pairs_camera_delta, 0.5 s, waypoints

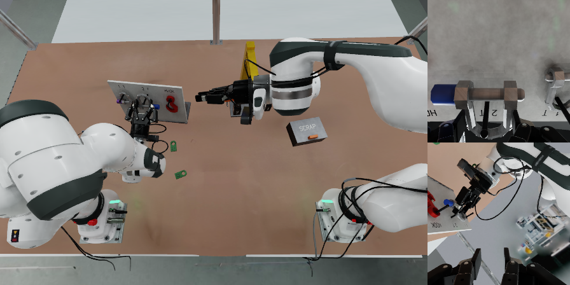R -44 -154 655, -97 4 25, -21 46 -86, 34. L -311 -186 874, 8 -98 16, -100 -7 6, 60. Camera 935, -1 -36 -93

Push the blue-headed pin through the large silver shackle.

R: grip=+1 | L: position x=+5 y=-3 z=+25 rotation rx=-0.9 ry=-0.2 rz=+2.1 grip=-40
